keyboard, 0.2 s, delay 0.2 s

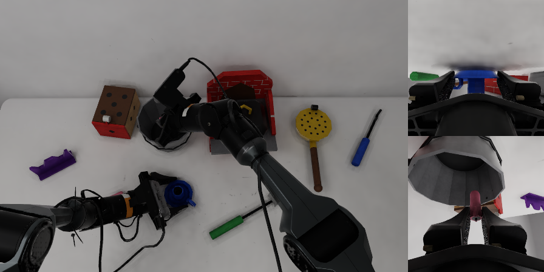R -100 631 351, -57 73 37, -54 0 -84, 15. L -73 758 206, 79 51 33, -39 0 92, 72. Camera 776, 0 90 44, 100 0 0

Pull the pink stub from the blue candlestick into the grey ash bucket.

R> a1 f4 w5 e1 x15 L> x41
